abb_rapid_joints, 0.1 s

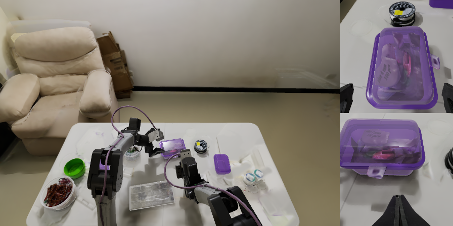R joints 20 91 29 28 6 4, 374 -86 79, 81 17 -56, 21 -98 0, 0. L joints -5 124 89 -30 51 63, 467 27 106, 20 -80 -57, -98 -20 -7, 90. Camera -55 -18 911, 68 0 -73, 0 -100 0
T_ROB_R: MoveAbsJ [19.5,90.9,28.8,27.7,6.5,4.2], vmax, fine, tool0;
T_ROB_R: g_MoveTo 0.0;
T_ROB_L: MoveAbsJ [-5.1,124.1,89.3,-30.0,51.1,63.2], vmax, fine, tool0;
T_ROB_L: g_MoveTo 89.6;

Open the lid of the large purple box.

T_ROB_R: MoveAbsJ [19.2,93.7,31.5,27.7,6.1,4.1], vmax, fine, tool0;
T_ROB_L: MoveAbsJ [-6.3,128.1,86.8,-19.9,54.2,60.4], vmax, fine, tool0;
